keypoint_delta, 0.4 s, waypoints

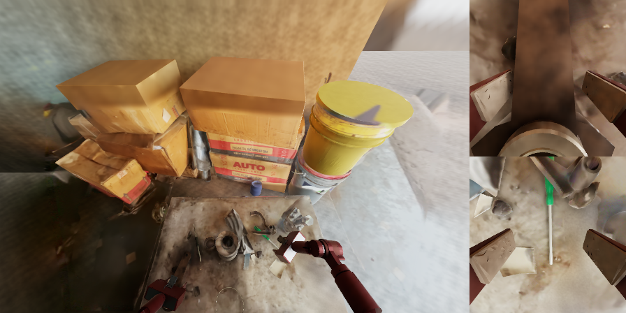R 234 937 205, -24 94 24, 71 0 71, 74. L -283 984 53, 12 91 39, 96 0 -28, 74. Base. Camera 1014, 0 75 66, 100 0 0

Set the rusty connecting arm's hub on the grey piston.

R501499499499500501500500501 L497500502438500517558500483 B500500500
